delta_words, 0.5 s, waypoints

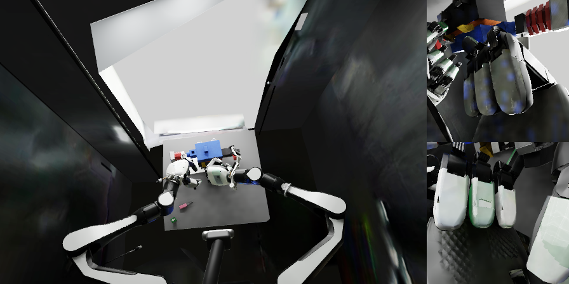R 4 1091 390, 2 98 17, 99 -4 10, 32, tips 47 97 70, 52 43 77, 23 78 2, 36 76 -13, 48 75 -28. L -92 1044 334, 85 47 22, -29 7 95, 41, tips 29 -109 66, 35 -47 72, 9 -85 -1, 27 -83 -16, 40 -82 -29. Camera 1189, -2 90 43, 100 2 0

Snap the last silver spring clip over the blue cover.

R left 2 up 34 near 6 tipaway 0 open 6t500500500i500501500l500500500 L right 0 open 6t500500500i500500500
